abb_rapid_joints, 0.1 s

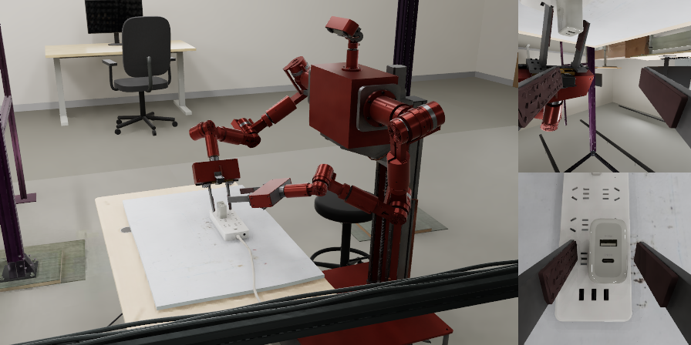R joints 145 -83 -117 -62 58 95 -60, 438 -103 63, 2 53 -85, 100 -2 1, 54. L joints -71 -109 134 -119 1 44 -153, 413 9 149, 66 -71 -25, 73 68 0, 75. Camera 938 1679 870, -32 -88 -34, -94 34 0
T_ROB_R: MoveAbsJ [145.2,-82.9,-117.5,-61.9,57.6,95.3,-60.2], vmax, fine, tool0;
T_ROB_R: g_MoveTo 54.3;
T_ROB_L: MoveAbsJ [-71.1,-108.6,133.7,-119.3,0.6,43.8,-153.3], vmax, fine, tool0;
T_ROB_L: g_MoveTo 75.1;

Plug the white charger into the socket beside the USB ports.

T_ROB_R: MoveAbsJ [145.9,-82.1,-116.7,-63.8,58.2,97.6,-59.0], vmax, fine, tool0;
T_ROB_R: g_MoveTo 54.6;
T_ROB_L: g_MoveTo 76.3;
